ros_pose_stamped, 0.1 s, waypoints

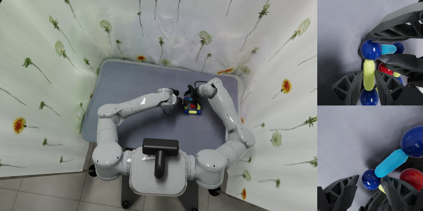R 438 -164 35, 4 41 -91, -76 -58 -29, 42. L 395 -158 23, 13 -59 -79, 2 -80 60, 18. Camera -5 8 1216, 31 1 -95, 7 -100 1
right_pose: {position: {x: 0.4376, y: -0.1637, z: 0.0354}, orientation: {x: -0.886, y: 0.412, z: 0.073, w: 0.200}}
right_gripper: {position: 0.0418}
left_pose: {position: {x: 0.3951, y: -0.1583, z: 0.0230}, orientation: {x: 0.946, y: 0.032, z: 0.058, w: 0.316}}
left_gripper: {position: 0.0181}

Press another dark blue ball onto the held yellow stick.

right_pose: {position: {x: 0.4357, y: -0.1617, z: 0.0295}, orientation: {x: -0.887, y: 0.411, z: 0.076, w: 0.199}}
right_gripper: {position: 0.0414}
left_pose: {position: {x: 0.3953, y: -0.1586, z: 0.0235}, orientation: {x: 0.946, y: 0.033, z: 0.059, w: 0.316}}
left_gripper: {position: 0.0042}
